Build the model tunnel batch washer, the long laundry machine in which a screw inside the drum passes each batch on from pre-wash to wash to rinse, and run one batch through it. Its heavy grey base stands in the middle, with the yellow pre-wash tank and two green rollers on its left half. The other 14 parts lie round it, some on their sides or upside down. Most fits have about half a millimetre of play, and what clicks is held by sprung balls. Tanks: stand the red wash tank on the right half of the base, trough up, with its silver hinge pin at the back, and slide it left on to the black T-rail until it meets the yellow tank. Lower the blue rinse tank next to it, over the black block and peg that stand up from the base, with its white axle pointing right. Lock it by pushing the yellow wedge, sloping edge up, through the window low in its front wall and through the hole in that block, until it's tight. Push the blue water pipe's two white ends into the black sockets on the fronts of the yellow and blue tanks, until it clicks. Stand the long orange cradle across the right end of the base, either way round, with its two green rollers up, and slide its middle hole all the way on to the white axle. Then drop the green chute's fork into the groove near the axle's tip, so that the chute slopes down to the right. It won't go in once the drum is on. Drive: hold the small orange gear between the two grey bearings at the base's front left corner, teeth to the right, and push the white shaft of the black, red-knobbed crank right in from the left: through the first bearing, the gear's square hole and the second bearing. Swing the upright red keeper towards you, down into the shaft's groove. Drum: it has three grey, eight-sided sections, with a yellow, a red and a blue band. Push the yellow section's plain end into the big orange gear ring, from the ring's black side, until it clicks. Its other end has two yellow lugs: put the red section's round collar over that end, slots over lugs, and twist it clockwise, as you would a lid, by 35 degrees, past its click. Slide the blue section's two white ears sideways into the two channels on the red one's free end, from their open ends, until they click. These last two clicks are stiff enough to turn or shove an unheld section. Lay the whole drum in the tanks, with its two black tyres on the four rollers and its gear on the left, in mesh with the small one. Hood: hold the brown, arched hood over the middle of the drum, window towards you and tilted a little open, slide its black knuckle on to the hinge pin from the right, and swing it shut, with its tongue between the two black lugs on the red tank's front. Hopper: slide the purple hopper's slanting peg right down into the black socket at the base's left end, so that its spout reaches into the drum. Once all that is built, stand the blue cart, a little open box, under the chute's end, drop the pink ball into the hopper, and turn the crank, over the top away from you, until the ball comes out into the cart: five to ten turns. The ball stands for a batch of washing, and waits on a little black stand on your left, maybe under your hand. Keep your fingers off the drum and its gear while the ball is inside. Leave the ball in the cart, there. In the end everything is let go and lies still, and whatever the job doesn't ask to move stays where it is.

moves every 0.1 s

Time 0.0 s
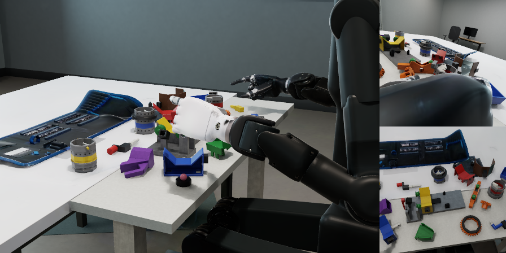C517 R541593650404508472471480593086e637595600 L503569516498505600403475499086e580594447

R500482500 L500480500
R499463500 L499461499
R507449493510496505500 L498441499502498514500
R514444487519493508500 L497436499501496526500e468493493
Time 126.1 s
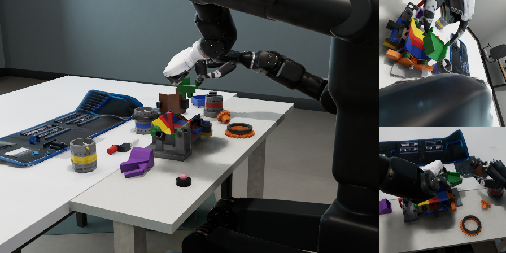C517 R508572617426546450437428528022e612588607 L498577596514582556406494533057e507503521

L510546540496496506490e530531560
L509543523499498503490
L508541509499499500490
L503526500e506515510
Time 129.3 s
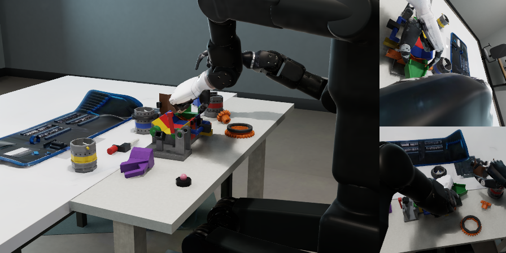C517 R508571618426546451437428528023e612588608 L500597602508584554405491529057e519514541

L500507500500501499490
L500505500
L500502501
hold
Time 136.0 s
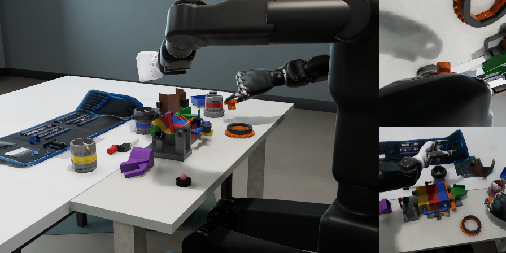C517 R535597623436570532437476426045e640564639 L477560611530502595407521529079e500526510

R521519505522484512490
R517514507523484509490
R512509506520487507490
R508507505516489505490
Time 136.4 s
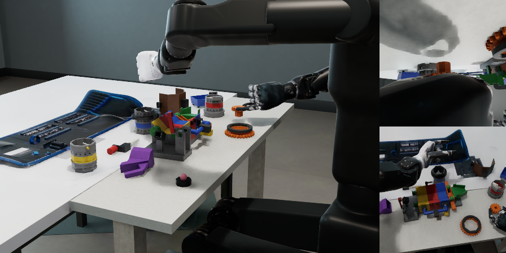C517 R542603624421551534458495409045e645564638 L477560611530502595407521529079e500526510

R503503503508494502490e504504497
R500500503e504505496
R499498501
R499499498
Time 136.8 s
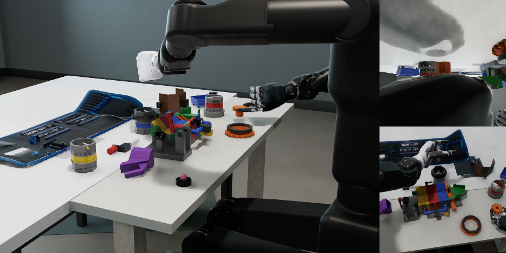C517 R542603626419549534461499408045e646565638 L477560611530502595407521529079e500526510

R499498499
R499498499
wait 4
R500504500
R500508500
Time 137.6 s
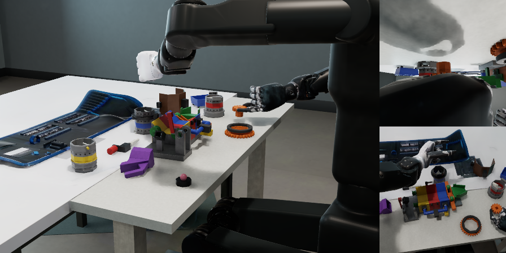C517 R542603625419548533461499408045e646566637 L477560611530502595407521529079e500526510

R500510500
R500509500e502512491
R500506500e503512490
R501509500498501499490
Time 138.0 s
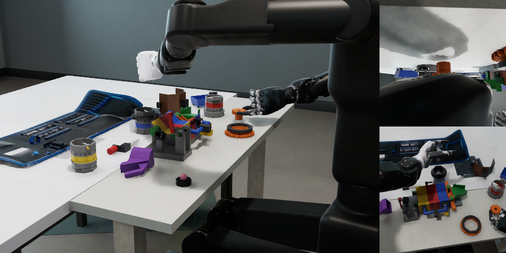C517 R542606625419548533461499408045e646569635 L477560611530502595407521529080e500526510

R501510500
R501508501
R500504501
R500502501e502504496
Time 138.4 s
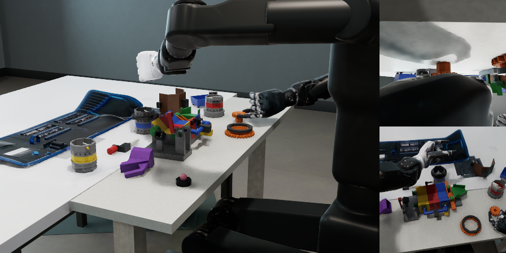C517 R542608625419549533461498408045e646570634 L477560611530502595407521529080e500526510

R501502501e502504496
R501502500
hold
hold
R501501500499500500529
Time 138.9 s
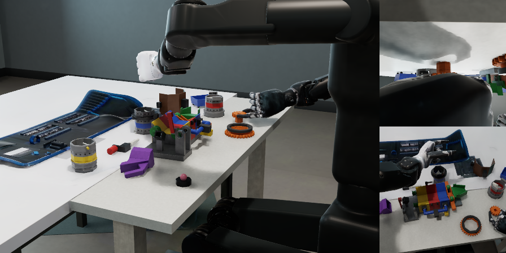C517 R542608625419548533461498408045e646571633 L477560611530502595407521529080e500526510

R500501500499500500529
R500501500500500500519
R500499500500500500505
hold
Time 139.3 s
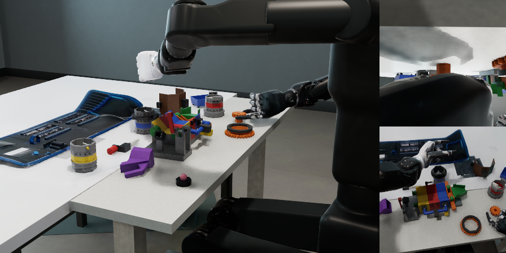C517 R542608625419549533461498408063e646571633 L477560611530502595407521529080e500526510

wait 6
R514491495
R529481490
R532482495489510500496
R526487502476520500500
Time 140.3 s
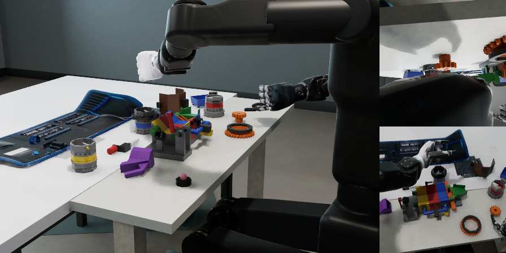C517 R550602624422552535452487413063e655569632 L477560611530502595407521529080e500526510

R517493503470524500500e527517473
R511497502469525500500e519523469
R506499502468524500500
R503499502467523500500
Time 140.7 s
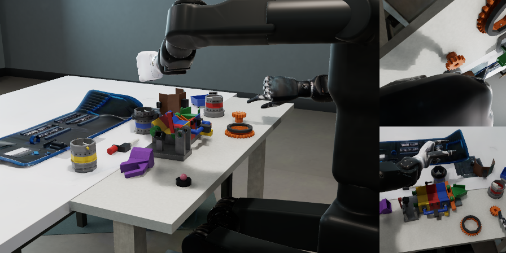C517 R554600627436569534426457448063e662576623 L477560611530502595407521529080e500526510

R500496505467522500500
R498494505467521501500e492524472
R496493507466520500500e487524474
R494495506464518499500
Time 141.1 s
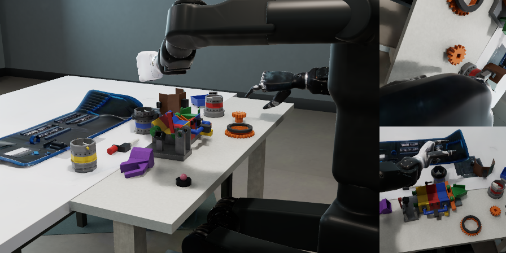C517 R554600630446583514416446498063e658583615 L477560611530502595407521529080e500526510

R493494507464515498500
R491493511465514497500
R490492512465511496500e466510498
R489493511464508496500e463509499
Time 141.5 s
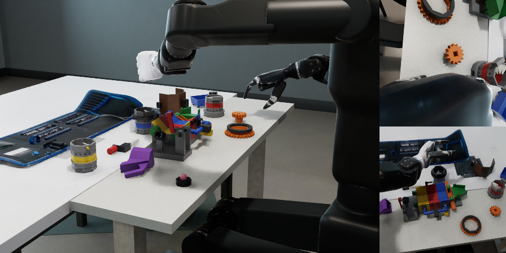C517 R553600633452586482415460535063e651586614 L477560611530502595407521529080e500526510

R487495509462506498500
R486497509462505499500
R486500509463505499500
R486502505464504500500e471500503
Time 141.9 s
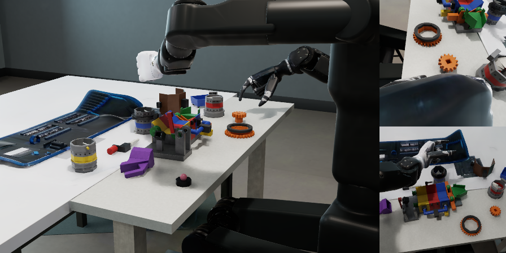C517 R549600635452562438418492556063e639586616 L477560611530502595407521529080e500526510

R482509493476503500500e475505493
R478515482488502501500
R485510482495500501500
R493504491
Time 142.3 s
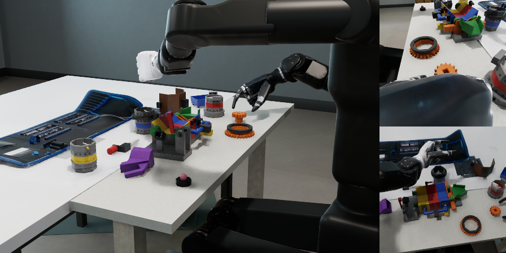C517 R543604631451550429418501558063e632589613 L477560611530502595407521529080e500526510

hold
hold
hold
hold
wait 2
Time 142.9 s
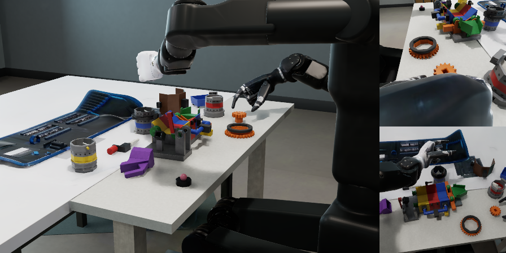C517 R543604631450551430419501558063e632589613 L477560611530502595407521529080e500526510

hold
R498503496500499500500
R496506492
R495507490
R496506491500498500500
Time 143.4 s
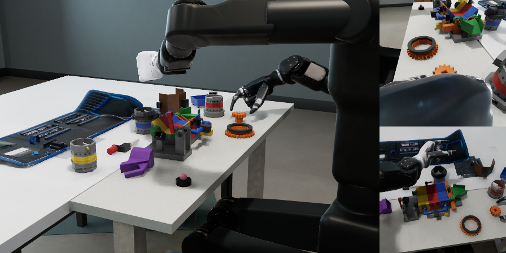C517 R542605629450551429419501558063e631589612 L477560611530502595407521529080e500526510

R497504494
R498504494
R497504494
R497505493499500500500
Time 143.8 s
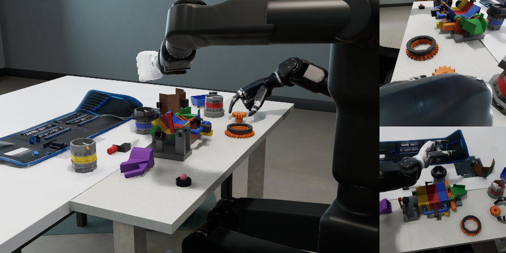C517 R541606627451551429418501558063e630590611 L477560611530502595407521529080e500526510

R498504494
R499503496e495503493
R500501498e496502495
R500500497499499500460
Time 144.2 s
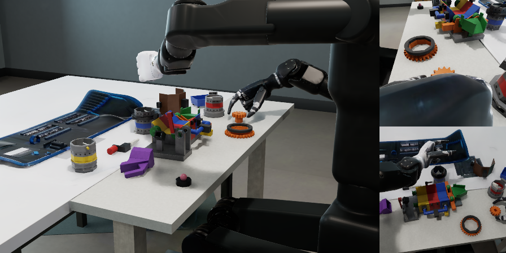C517 R540607626450550430419501558053e629591609 L477560611530502595407521529080e500526510

R501500498500499500460
R501500499500499500462
R500500499500499500461
R500500499500499500461
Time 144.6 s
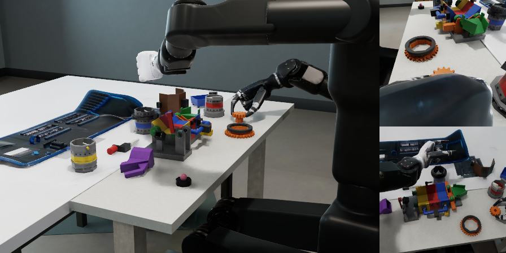C517 R540607626451550429418501558044e629591609 L477560611530502595407521529080e500526509

hold
hold
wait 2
R500480501501500501490 L499486493501503501500
R500460501503499502490 L499473486502505502500
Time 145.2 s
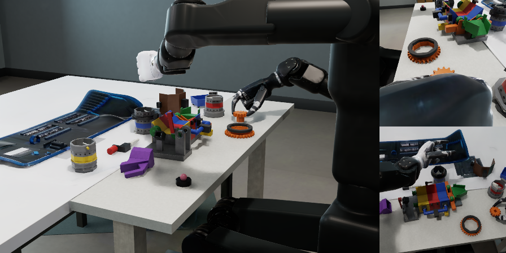C517 R540604625452550428418502557044e629590609 L477559609532501595407521531080e499524507

R493452492519493508490 L493459475504506505500
R487455483533488512490 L491449471505506507500e492483460
R485468469537486514490 L488446468505504509500e494484457
R484477463536486514490 L487448466505503508500
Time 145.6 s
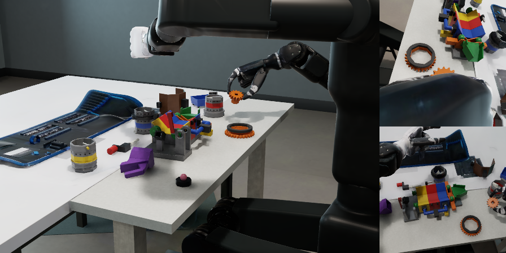C517 R535589618452571449413468537044e628589611 L475540599540499592409510540080e497517493

R484485461534485515490 L489451466503503509500
R483488458534484516490e500508484 L489449467503502511500
R485492460533483516490e502507487 L491450470503501512500e503481467
R485494460530482516490 L492453473503501512500e504485470
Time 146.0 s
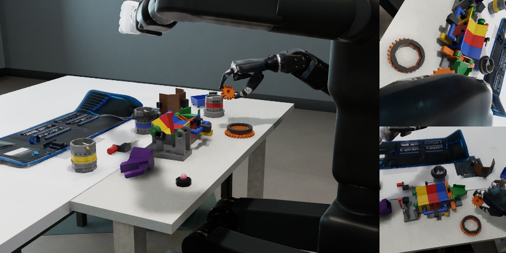C517 R528584604443579476420440493044e628591608 L472523587543502590410496543080e497510481

R485496464530480515490 L495472484502501506500
R485496465531479515490 L497489493
R486498470531478514490
R486497472530477514490e487476538 L502500501
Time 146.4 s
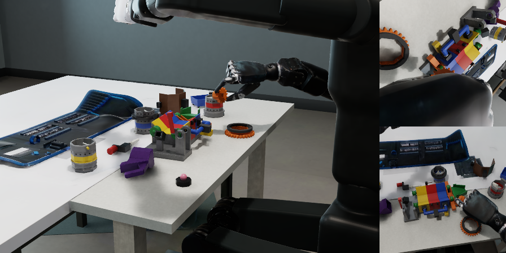C517 R523584589432572490443439445044e627589612 L470518583542502591410492543080e498508477

R486498475530476513490e481469544 L503500501
R486497479532475513490 L502500501
R485495481532475513490
R485495478531475513490e462461532 Le499506499
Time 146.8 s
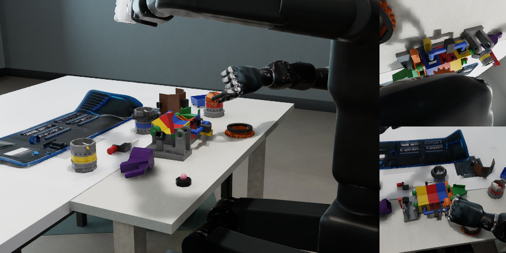C517 R519585578422563494479464409044e617578625 L471517583543503590410492543080e498508477

R485494479530474513490e457454531 Le499507499
R484493480531473513490
R482492480531473512490 L500504500
R483492476530472511490e446448509 L500502500
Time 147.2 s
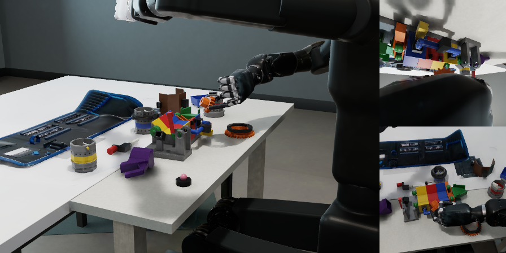C517 R514586570417555488518505402044e601562632 L471517584543503590410491543080e498508477

R484493473530471510490e443443502
R483491474531471511490
R482491474531472510490
R484493471531472509490
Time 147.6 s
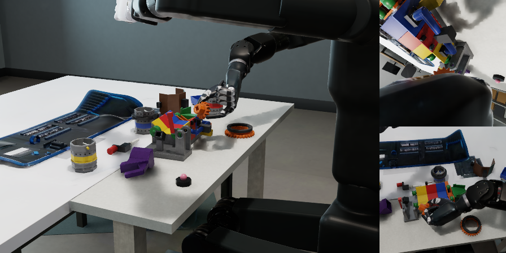C517 R510587563417552480546543422044e583545631 L471517584543503590410492543080e498509477

R485495470530473508490e448445467
R486497470529474508490e451445460
R487499474525478507490
R490502476521482505490
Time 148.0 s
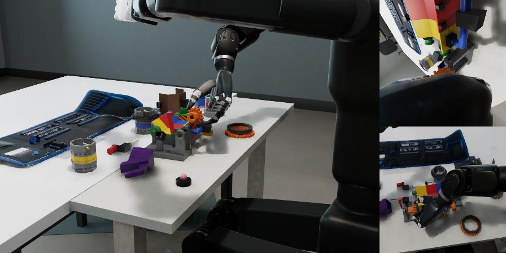C517 R505588555420555475560571463044e566527618 L471517584543503590410491543080e498509477

R495501483511490503490
R500500490503496501490e492490488
R501499497e497493496
hold
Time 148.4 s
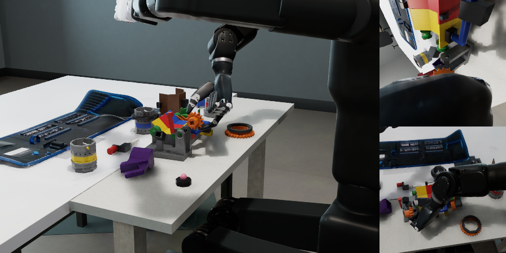C517 R504590551422556474562575476044e562523612 L471517584543503590410491543080e498509477

R500498497
R500499498
hold
hold
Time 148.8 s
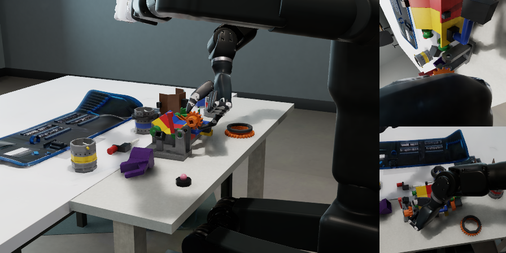C517 R504590551421556473561575476044e562523612 L471517584543503590410491543080e498509477

hold
hold
L495519492494498502460
L490537485487497504460
L485553477482496506475
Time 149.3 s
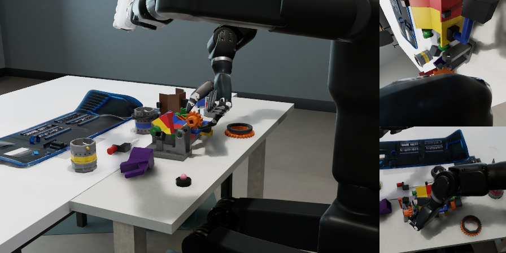C517 R504589551421556473561575475044e562523612 L470526581542515590410492543041e498509476

L480557473480496507492
L482560473479496507500
L484561475478497507500
L486561476478498507500
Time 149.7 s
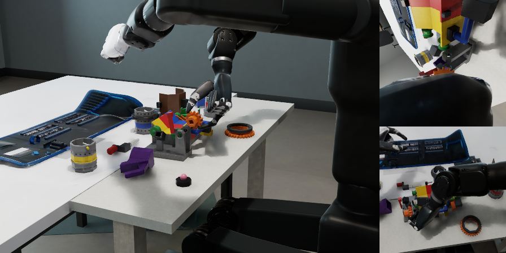C517 R504589551421556473561575475044e562523612 L462549571534545582409494541036e498510474

L485561477478499508500
L488562479478500508500
L489563480477501507500
L490564482477502508500
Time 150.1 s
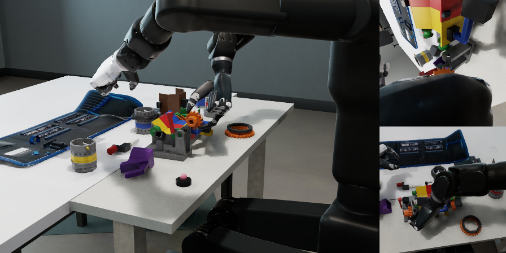C517 R504589551421556473561575475044e562523612 L456573562526573564409495542036e497514479

L491564484477503509500
L494565490479504508500
L497564495481505508500
L504555505489504505500
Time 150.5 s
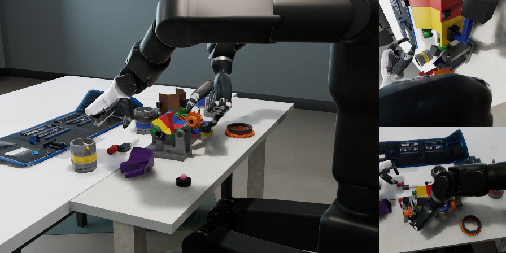C517 R504589551421556473561575475044e562523612 L453595558518589542412496547036e496520488

L510546513495503501500
L508527510
L505511505
L502501502
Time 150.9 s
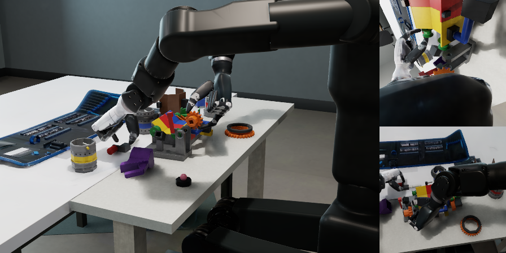C517 R504589551421556473561575475044e562523612 L456607561519591537413498549036e497529495

hold
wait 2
L500503503
L501507505
L501508505501499500500
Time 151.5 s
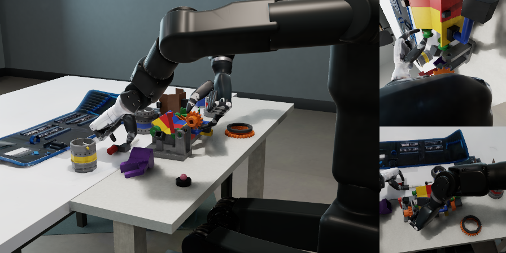C517 R504589551421556473561575475044e562523612 L454607561518591537413497549036e497529495

L505510507
L504508505
L503506505
L503507505
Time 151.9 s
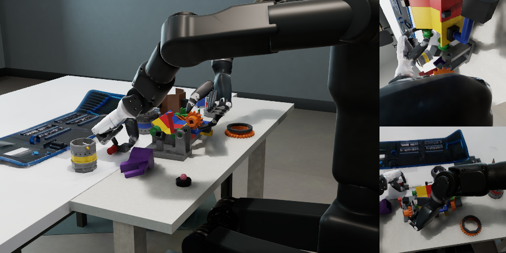C517 R504589551421556473561575475044e562523612 L455610562518591537413497549036e498531496

L503508505e502502510
L504506504e502500510
L502503503
L501499503
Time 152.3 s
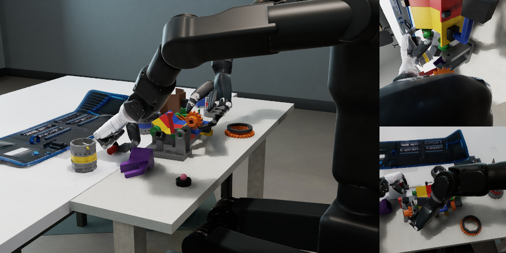C517 R504589551421556473561575475044e562523612 L456613563518591537413498549036e498533499

L501499503501501500467
L501499503501501500467
L501499502500500500488
L500499501500500500488
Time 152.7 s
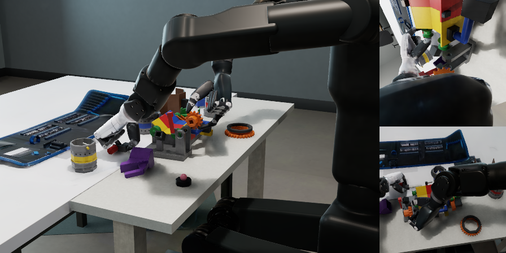C517 R504589551421556473561575475044e562523612 L456613563519591538413498549016e498533499

L500499501500500500488
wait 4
R497503500
R493507501499501499490
R494509501
R496509501500501498490e496499493
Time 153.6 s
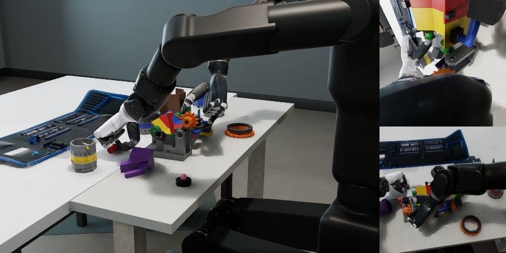C517 R501591551421556474562574474044e561524611 L456612564519591538413497549016e498532499

R500506500e497497494
hold
R500498503
R502500506
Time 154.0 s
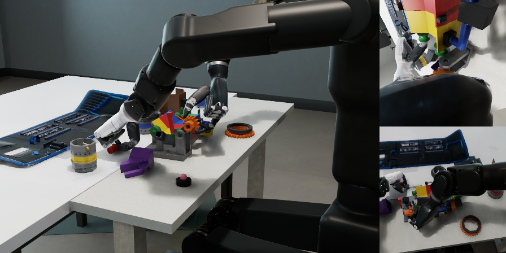C517 R502593552423558474563573474044e560524610 L456612563519591538413497549016e498532499

R501501506
R500501504
R497502503502502500490
R494504504504503500490
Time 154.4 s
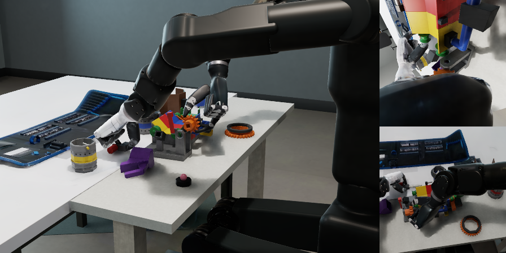C517 R502593552422557474563573474044e560524610 L456612563519591538413497549016e498532499

R494507504505504499490
R494508504505504498490
R494508504504503498490
R494507504504503499490
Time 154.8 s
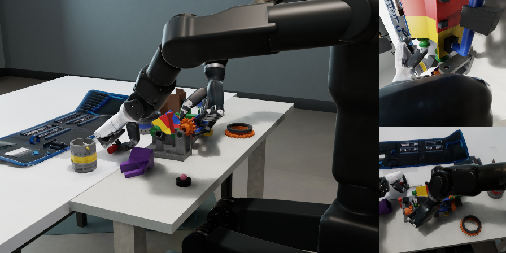C517 R499595553422560480563574475044e559524607 L456612563519591538413497549016e498532499

R496506504503503499490e496493491
R497507504504503499490e495493490
R494506504505503500490
R495506504504503500490
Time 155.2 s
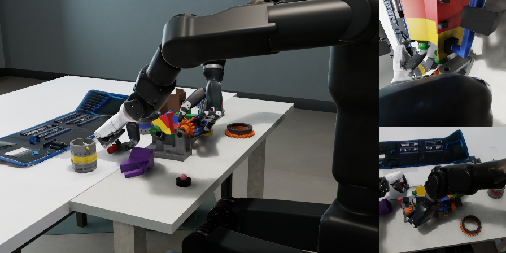C517 R498596553423562484564573476044e557522604 L456612563519591538413497549016e498532499

R496504504502502500490
R498503503
R498502503
R498502503
R498502503
R498502503
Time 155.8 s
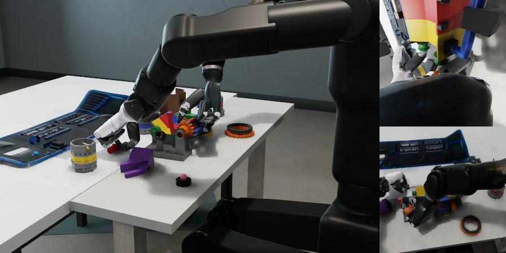C517 R498596553423562485564573476044e557522603 L456612563519591538413497549016e498532499

R499502503
R499501502
R499501502
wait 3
R500502501
R500504501
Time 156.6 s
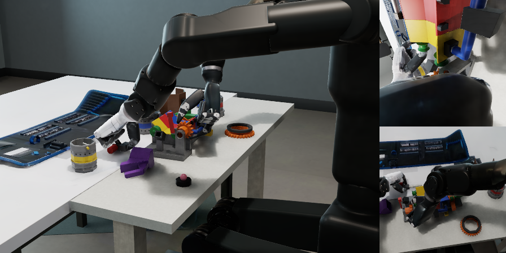C517 R498597553423562486563574476044e557522603 L456612563519591538413497549016e498532499

R500503501
R501502501
R502501499
R502501499
R502501499
R502501499
R502500499
R502500499
hold
R502499499 L499481499
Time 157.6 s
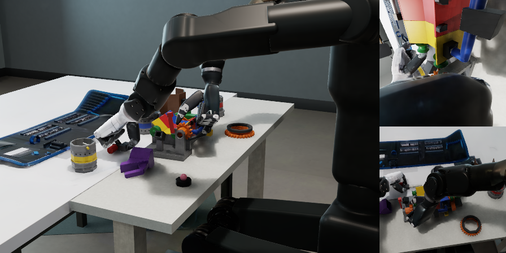C517 R497598554422561486563574476044e557523603 L457612563519591537413498549016e498531498

R503498499 L499461498
R502498499 L498440494504501500490
R502498500 L498431488506502500490
L503433474506501500490
